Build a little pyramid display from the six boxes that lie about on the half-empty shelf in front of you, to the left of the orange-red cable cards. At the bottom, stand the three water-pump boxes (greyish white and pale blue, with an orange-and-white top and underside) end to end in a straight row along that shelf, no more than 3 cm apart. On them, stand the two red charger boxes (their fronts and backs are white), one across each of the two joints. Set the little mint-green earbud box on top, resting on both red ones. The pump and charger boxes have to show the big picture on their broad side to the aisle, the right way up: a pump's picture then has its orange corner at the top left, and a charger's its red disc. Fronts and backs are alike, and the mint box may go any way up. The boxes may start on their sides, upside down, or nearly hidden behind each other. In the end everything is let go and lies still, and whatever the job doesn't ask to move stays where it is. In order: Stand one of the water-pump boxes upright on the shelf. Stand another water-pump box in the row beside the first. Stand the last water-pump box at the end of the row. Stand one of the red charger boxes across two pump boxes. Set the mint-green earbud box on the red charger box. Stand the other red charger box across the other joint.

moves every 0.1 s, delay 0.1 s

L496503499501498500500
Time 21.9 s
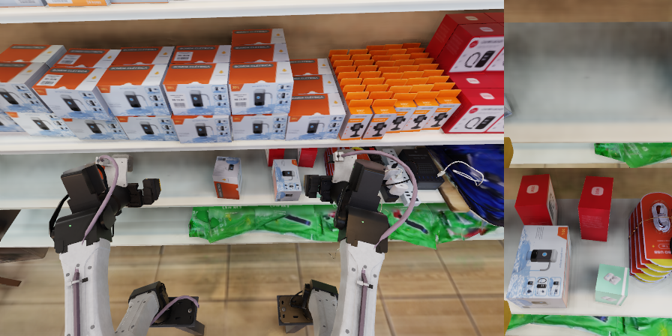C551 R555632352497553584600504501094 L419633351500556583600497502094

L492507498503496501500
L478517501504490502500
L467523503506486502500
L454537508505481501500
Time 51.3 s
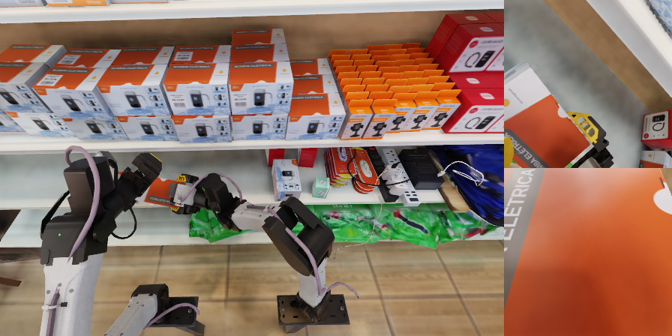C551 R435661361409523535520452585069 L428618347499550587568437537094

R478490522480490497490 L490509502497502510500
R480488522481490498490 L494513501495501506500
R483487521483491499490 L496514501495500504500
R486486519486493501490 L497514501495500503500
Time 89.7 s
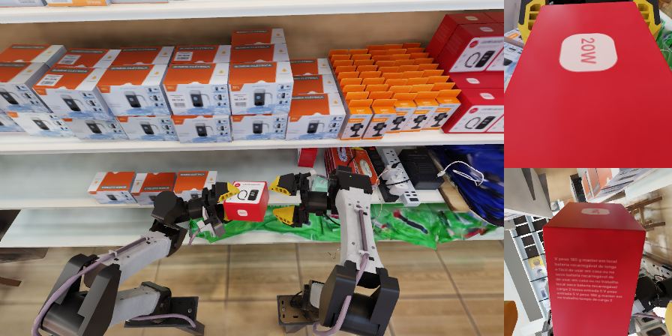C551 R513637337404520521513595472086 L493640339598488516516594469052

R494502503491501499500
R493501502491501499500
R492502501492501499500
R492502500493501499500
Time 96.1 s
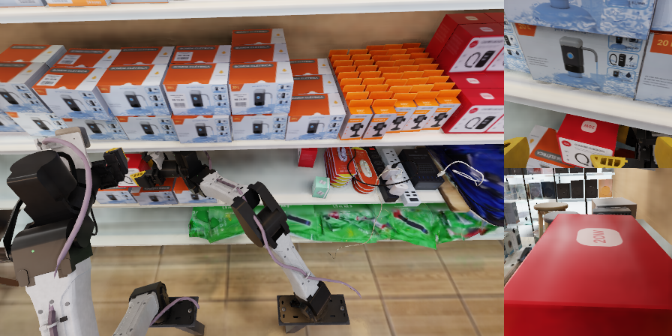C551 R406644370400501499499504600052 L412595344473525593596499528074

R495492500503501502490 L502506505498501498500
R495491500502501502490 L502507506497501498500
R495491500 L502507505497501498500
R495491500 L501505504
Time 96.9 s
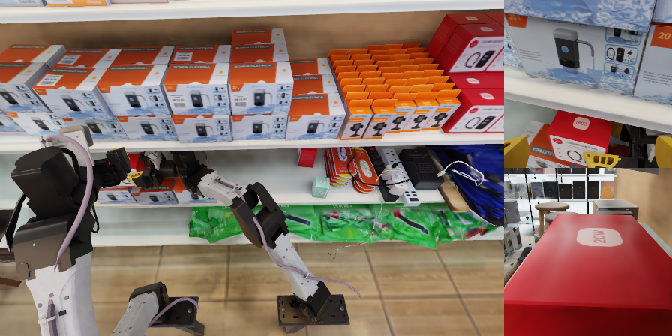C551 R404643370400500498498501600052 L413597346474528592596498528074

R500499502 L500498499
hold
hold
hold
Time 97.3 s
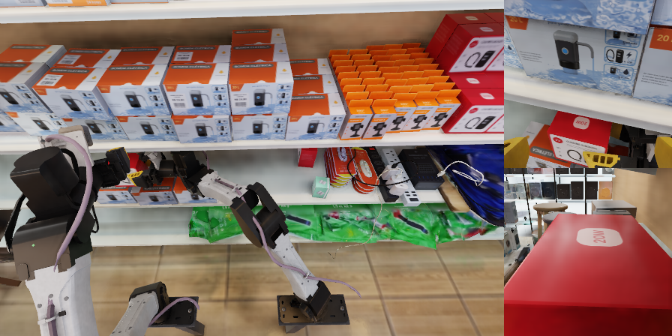C551 R404643370400500499499501600052 L413596345474528592596498528074

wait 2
R501503499
R501507497
R501512497
R501520497
R501526497498499497490
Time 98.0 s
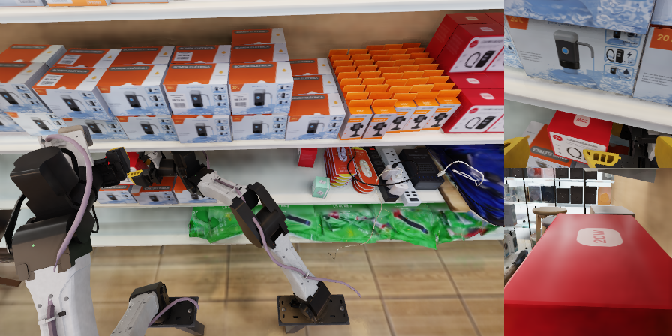C551 R404641370400497499499498600052 L413596345474528592596498528074

R501527497497499496490
R501524497497499496490
R501520497497499497490
R501518497498499497490
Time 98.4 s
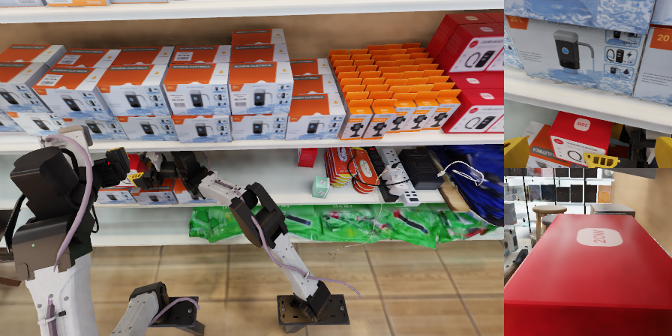C551 R404644370400498499499499600052 L413596345474528592596498528074

R501517497498499497490
R501518497497499497490
R501518497497499497490
R501514498498499497535
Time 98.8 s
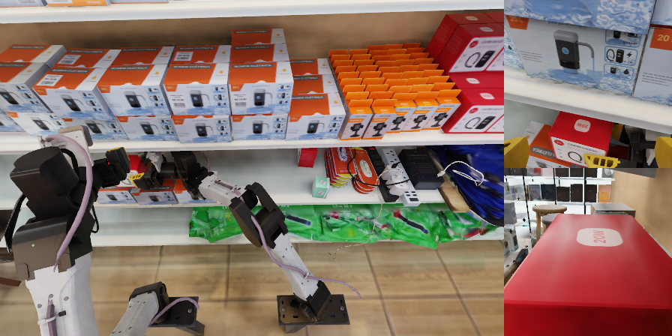C551 R404645370400498499499499600052 L413596345474528592596498528074

R500508498499500499535
R500504499500500499521
R500504499
R508499497
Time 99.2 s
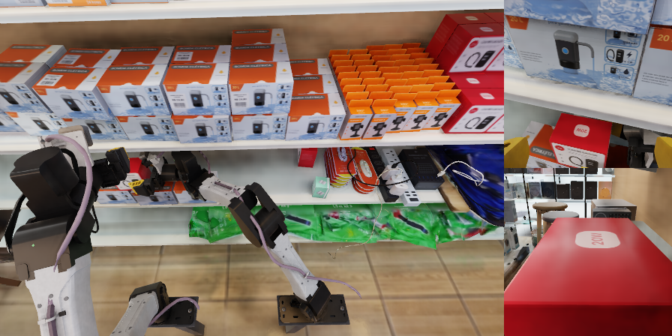C551 R405647370400499499499500600085 L413596345474528592596498528074

R517494496500499500500
R528489497
R538472499504499504500
R547469504503503503500
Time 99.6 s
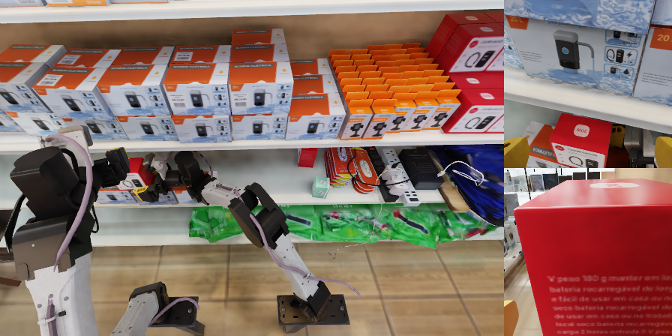C551 R408653367400503497497503600085 L413596345474528592596498528074

R553470511503507503500
R564469514503515503488
R572470514503521502488
R578474513502526501494
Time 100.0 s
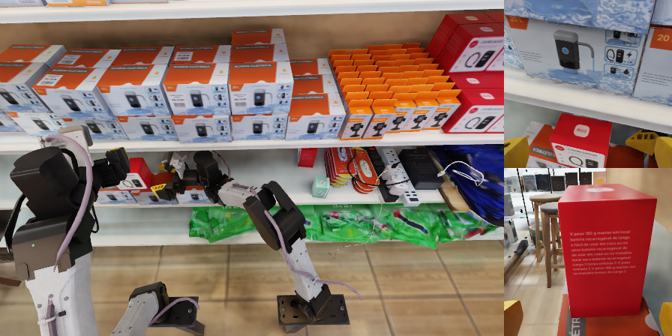C551 R424651367400504505505504600077 L413596345474528592596498528074

R581476514502529502500
R584482513501530501500 L502504497501498500500
R585486513500531500500 L505508495502496500500
R587487512499532500500 L520521501501498499500
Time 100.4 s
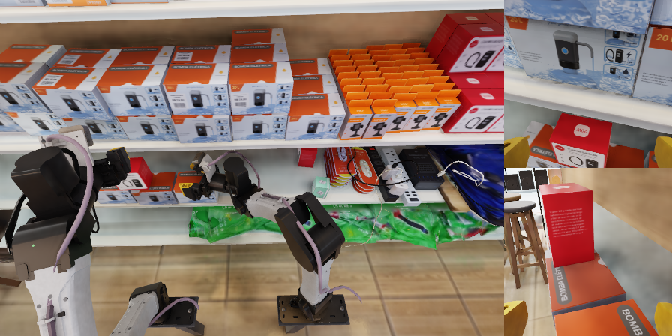C551 R450649368405506531531505595074 L413596345474528592596498528074

R587487509499532500500 L531533508499500497500
R588489507499532500500 L544545518496502498500
R588490505498532500500 L551554526494501499500
R587491503498532501500 L558555525494501500500
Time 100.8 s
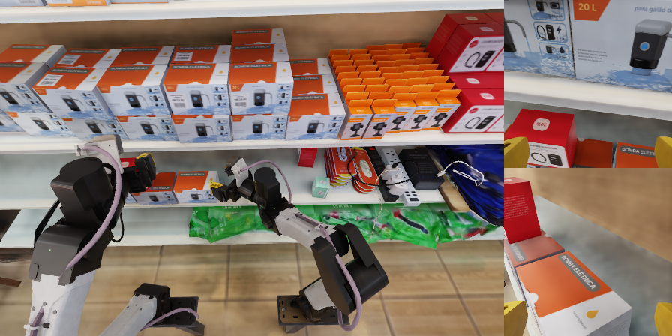C551 R477649368419510558559506581074 L429604348485526595599497516074

R587490501499532501500 L560551522496500500500
R587490499500532502500 L561547519498500500500
R587490496500533501500 L561544517499500500500
R586490493500533501500 L563544515499500501500
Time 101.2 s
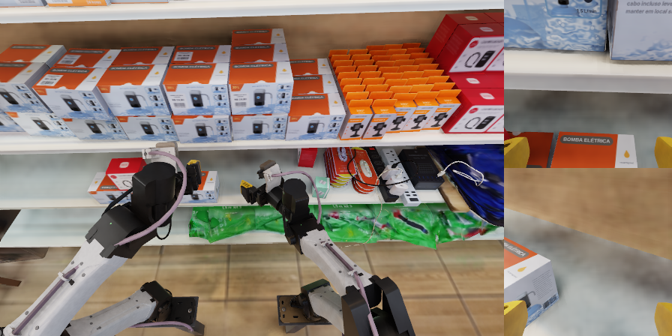C551 R504648366442514580582506558074 L454617355495529596600497506074

R585489491500533501500 L565545513500500502500
R584489488501533501500 L566538512501500501500
R582490485501532501500 L566527511503500499500
R579480482503532501500 L567529509503500499500
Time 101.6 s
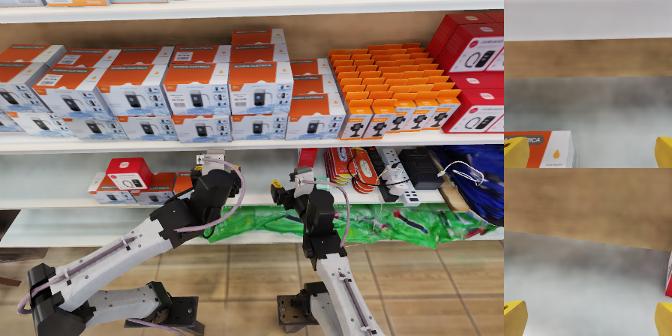C551 R531646362473516595596506526074 L480630360501529596600498500074

R577470479506532501500 L569529508504500499500
R574469476506532500500 L569531505504500499500
R572469473506532499500 L568534504504500500500
R570469469505532498500 L568535502505501500500
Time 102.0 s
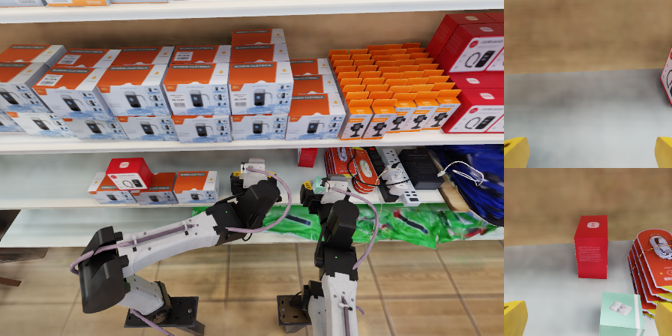C551 R556644355507516598600505492074 L506641363505525597600497496074

R568470466505532498500 L568536500505501501500
R568473466503531498500 L568538499505502502500
R568478465501531498500 L568540498505502502500
R565478463500531498500 L567541497505502503500
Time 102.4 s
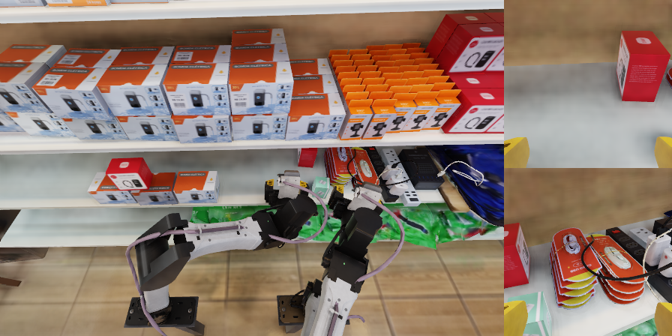C551 R579641345541517590591505458074 L531652363510520598599495491074

R563478460500530498500 L567542496506502503500
R554477462501527497500 L558539495505503502500
R546476464501524496500 L549536495505502503500
R531483473500517496500 L532529495503501503500
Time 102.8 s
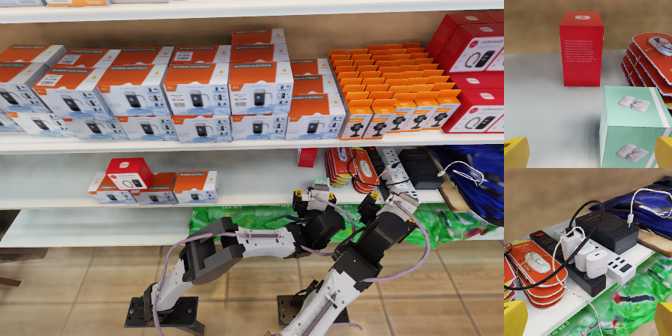C551 R599640333566520572573505432074 L553665361514514598599494487074

R522489479500512497500 L519524495502501504500
R513488486501507497500 L508516496501500503500
R508487491502505496500 L503510498
R504486495502503496500 L502508498
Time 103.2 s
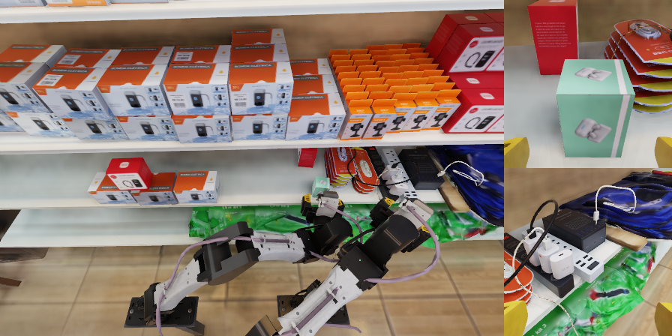C551 R605640328574522564565504424074 L559671360515512598599496485074

R503487495501502497500 L502508498
R503489495501502497500 L502508498
R503488495501502497500 L502509498
R502489496501502497500 L502509498
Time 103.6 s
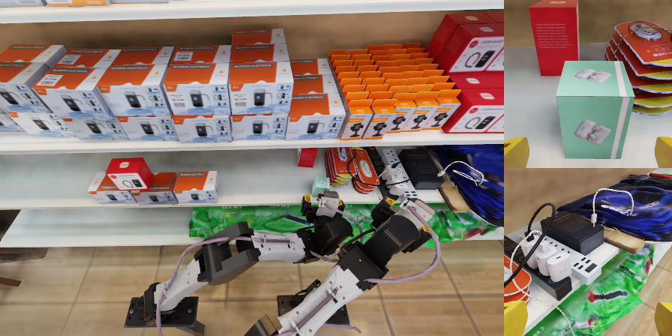C551 R606640327575521563564503423074 L560671360515512598599496486074

R501489497501501498500 L501506499
R501491498
R500494498
hold
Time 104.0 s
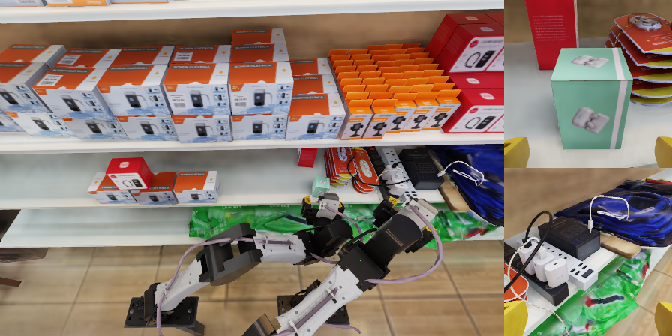C551 R606637327576519563563503423074 L560673360515512598599498486074

hold
hold
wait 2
L502499505
L504499511500501501500
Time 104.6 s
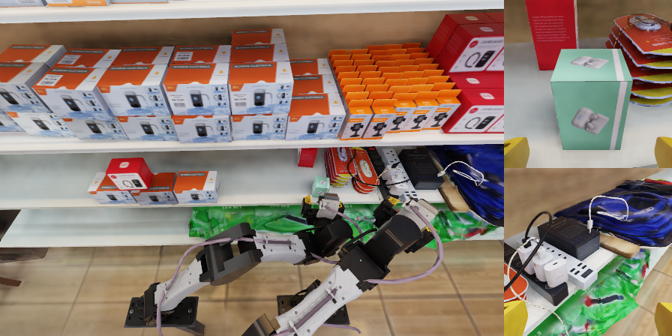C551 R606637326576519562563503422074 L560672360515512598599497486074

L505501520
L504506527
L501508529499500502500
L499509526
